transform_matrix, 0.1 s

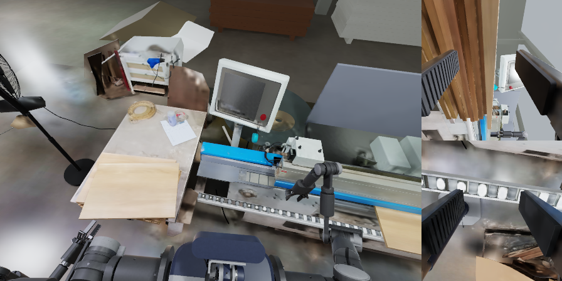R 467 -420 165, 0 3 -100, -1 -100 -3, 58. L 236 653 144, 95 -32 0, 1 1 100, 59. Camera -54 42 1288, 63 3 -78, 8 -100 2
right matrix: 1.000 -0.007 -0.004 0.467 -0.007 -0.999 0.033 -0.420 -0.004 -0.033 -0.999 0.165; gripper: 0.058
left matrix: 0.318 0.007 0.948 0.236 0.948 0.006 -0.318 0.653 -0.007 1.000 -0.004 0.144; gripper: 0.059

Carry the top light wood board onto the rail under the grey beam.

right matrix: 1.000 -0.006 -0.004 0.466 -0.006 -0.999 0.034 -0.419 -0.005 -0.034 -0.999 0.165; gripper: 0.060
left matrix: 0.323 0.005 0.946 0.248 0.946 0.006 -0.323 0.650 -0.007 1.000 -0.003 0.144; gripper: 0.060
